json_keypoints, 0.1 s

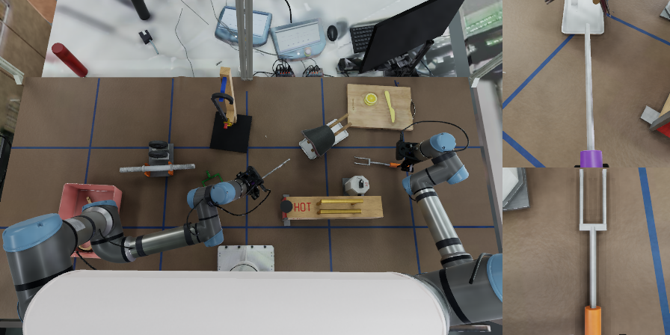R 499 -735 75, 1 7 -100, 99 -14 0, 44. L 386 -43 153, 28 -39 -88, -82 -58 0, 21. Camera 146 -32 1460, 23 0 -97, -1 -100 0
{"right": {"points": [498.0, -743.1, 195.2, 467.5, -730.3, 75.4, 531.3, -739.5, 75.6]}, "left": {"points": [352.5, 3.8, 258.4, 369.0, -55.1, 153.1, 402.2, -31.7, 153.1]}}

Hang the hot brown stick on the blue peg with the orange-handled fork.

{"right": {"points": [497.5, -742.4, 188.2, 466.7, -729.9, 68.5, 530.8, -738.9, 68.5]}, "left": {"points": [352.6, 3.5, 258.5, 377.3, -49.5, 153.2, 393.9, -37.8, 153.2]}}
